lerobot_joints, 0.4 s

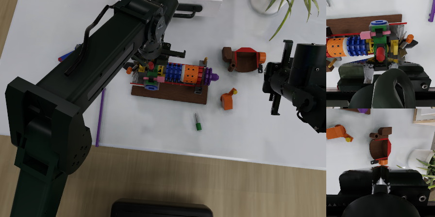R joints 2 107 63 -9 1 89, 461 -239 212, 56 3 -83, 83 2 56, 0. L joints -22 147 126 -58 -3 -15, 496 62 171, 16 -2 -99, 13 99 0, 22. Camera 207 12 773, 24 2 -97, 7 -100 0
{"right_j1.pos": 2.0, "right_j2.pos": 107.2, "right_j3.pos": 63.1, "right_j4.pos": -8.5, "right_j5.pos": 1.2, "right_j6.pos": 89.4, "right_grip.pos": 0, "left_j1.pos": -22.2, "left_j2.pos": 146.6, "left_j3.pos": 126.0, "left_j4.pos": -58.1, "left_j5.pos": -2.8, "left_j6.pos": -15.4, "left_grip.pos": 26}

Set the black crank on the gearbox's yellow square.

{"right_j1.pos": 2.0, "right_j2.pos": 107.2, "right_j3.pos": 63.1, "right_j4.pos": -8.5, "right_j5.pos": 1.2, "right_j6.pos": 89.4, "right_grip.pos": 0, "left_j1.pos": -22.0, "left_j2.pos": 148.2, "left_j3.pos": 126.8, "left_j4.pos": -58.1, "left_j5.pos": -2.5, "left_j6.pos": -15.4, "left_grip.pos": 0}
